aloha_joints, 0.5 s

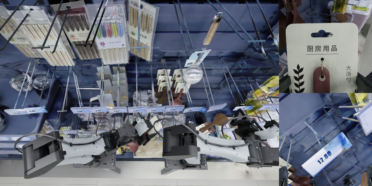R joints -95 58 41 -33 -76 -18, 143 -448 1071, 95 -25 -19, -32 -80 -51, 94. L joints -66 64 9 30 -3 -5, 139 -54 923, 43 -80 -41, -87 -49 5, 70. Camera -102 -6 1707, 49 1 -87, 1 -100 -1
[-1.147, 1.114, 0.165, 0.525, -0.057, -0.085, 0.71, -1.665, 1.004, 0.713, -0.582, -1.322, -0.311, 0.95]

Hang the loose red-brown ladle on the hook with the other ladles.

[-1.249, 1.393, 0.302, 0.758, -0.337, -0.021, 0.66, -1.706, 1.271, 0.751, -0.733, -1.265, -0.466, 0.96]
